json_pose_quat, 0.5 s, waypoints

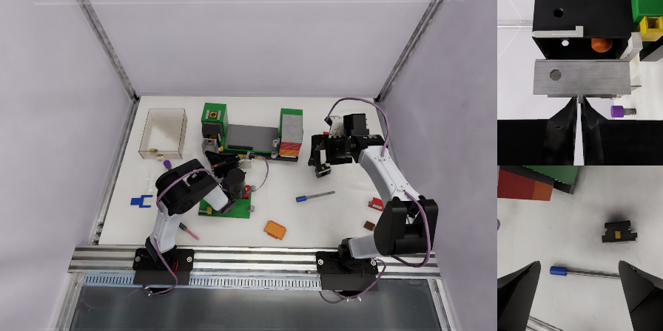R 321 -233 138, 47 33 -82, 25 -94 -24, 89. L 352 166 123, 91 42 1, 1 -1 -100, 5. Camera -173 12 956, 50 1 -87, 2 -100 -1
{"right": {"position": [0.321, -0.233, 0.138], "rotation": [0.150, -0.949, -0.092, -0.260], "gripper": 0.089}, "left": {"position": [0.352, 0.166, 0.123], "rotation": [0.597, -0.597, 0.376, -0.383], "gripper": 0.005}}

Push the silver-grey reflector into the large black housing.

{"right": {"position": [0.321, -0.233, 0.139], "rotation": [0.150, -0.949, -0.092, -0.261]}, "left": {"position": [0.363, 0.163, 0.121], "rotation": [0.602, -0.606, 0.362, -0.372], "gripper": 0.000}}
